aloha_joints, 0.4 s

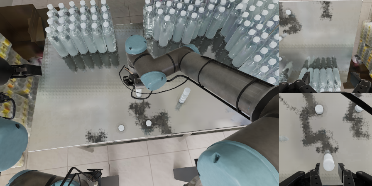R joints 111 -78 109 -121 -90 20, 445 3 109, 0 0 -100, 0 100 0, 42. L joints 73 -126 112 -102 -82 -15, 373 363 413, 47 0 -88, 1 100 0, 87. Camera 55 27 866, 42 -3 -91, -11 -99 -2
[1.267, -2.194, 1.947, -1.788, -1.439, -0.260, 0.99, 1.929, -1.354, 1.896, -2.107, -1.575, 0.358, 0.48]

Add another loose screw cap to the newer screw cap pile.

[1.267, -2.194, 1.947, -1.788, -1.439, -0.260, 0.99, 1.930, -1.371, 1.876, -2.072, -1.575, 0.358, 0.48]
